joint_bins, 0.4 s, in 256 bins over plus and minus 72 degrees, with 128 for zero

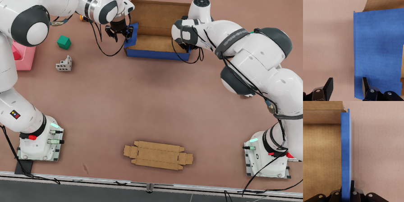R joints 76 44 -42 -109 43 135 8, 498 -161 29, 0 0 -100, 3 -100 0, 10. L joints -36 23 2 -118 -7 140 -27, 493 198 94, -3 -6 -100, -1 -100 6, 51. Camera -302 3 1166, 39 1 -92, 7 -100 2

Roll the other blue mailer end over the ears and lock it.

128 128 128 128 128 128 128 0 126 135 128 131 127 132 127 190
